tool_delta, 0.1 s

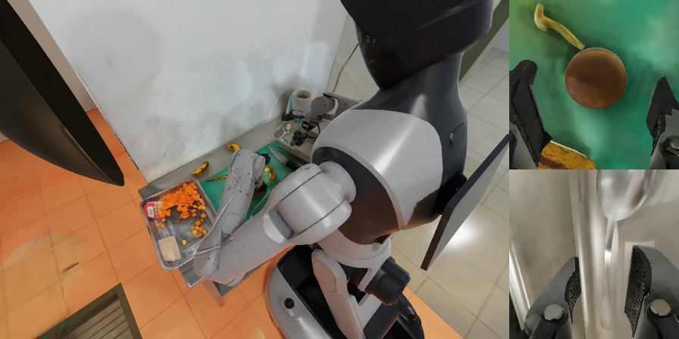R 199 820 823, -43 90 -7, 61 34 72, 31. L 10 813 545, 13 96 24, 89 0 -45, 66. Camera 859, 0 78 62, 100 0 0

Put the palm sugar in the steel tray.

R501502505502500504499 L499500505500500500499
